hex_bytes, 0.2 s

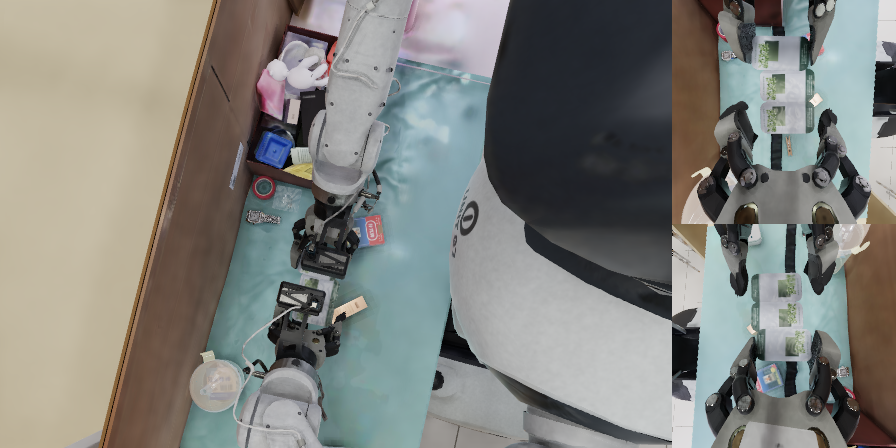R -29 1005 85, -18 67 -72, -97 0 24, 73. L -40 1004 11, 14 75 64, 98 -1 -21, 88. Camera 1148, 0 99 16, 100 0 0

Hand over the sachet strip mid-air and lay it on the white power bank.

8008008008008008007138008008008028097FF5A6
